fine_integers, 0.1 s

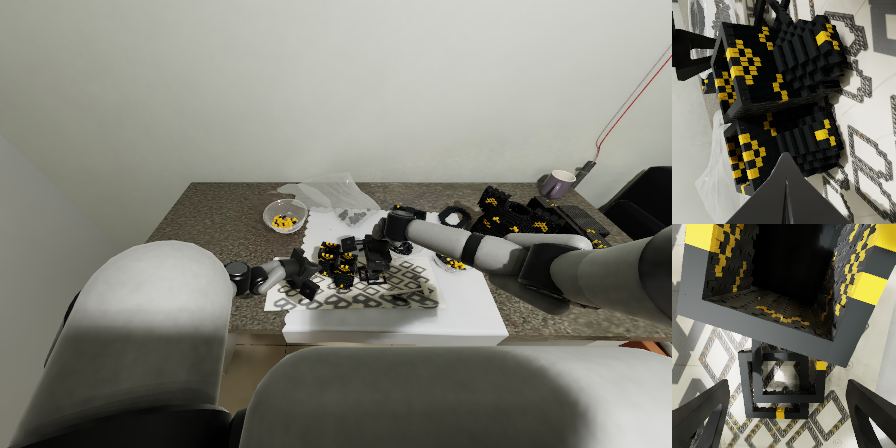R 499 -45 49, -8 15 -98, 100 5 -7, 74. L 480 120 71, 44 -71 -54, -40 39 -83, 0. Base. Camera 66 61 676, 70 1 -71, 0 -100 -1
49881,-4463,4874,-20546,-21516,-844,7372,48041,11985,7141,-8788,24443,-13826,0,0,0,0

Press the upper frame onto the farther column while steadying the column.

49577,-4199,3186,-20405,-21445,-712,7385,49098,11458,6193,-8755,24400,-13854,0,0,0,0
